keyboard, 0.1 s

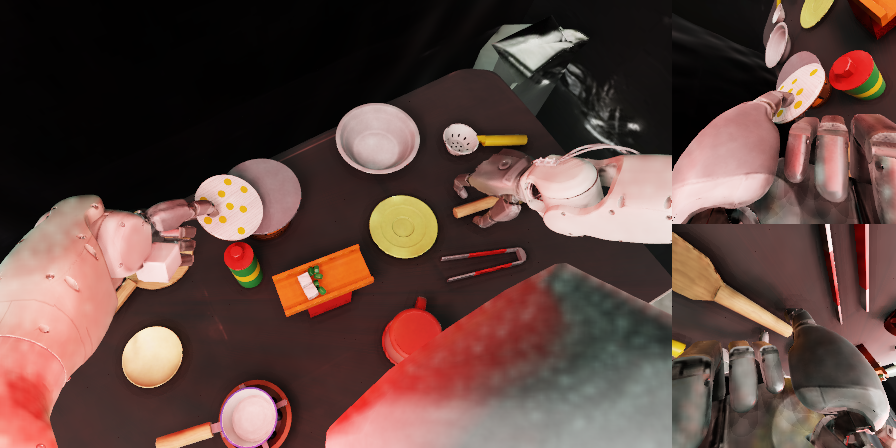R 260 802 384, -6 100 -2, 34 1 -94, 44, tips -48 -71 200, -43 -121 199, -23 -78 100, -3 -80 92, 15 -86 82. L -191 669 311, 83 42 38, -46 89 3, 5, tips -37 93 188, -37 106 190, -19 78 98, 0 79 92, 19 85 82. Camera 817, 0 92 40, 100 0 0

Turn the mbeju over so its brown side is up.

R> z3 L> d2 r6 w1 i2 e5 j6 x1
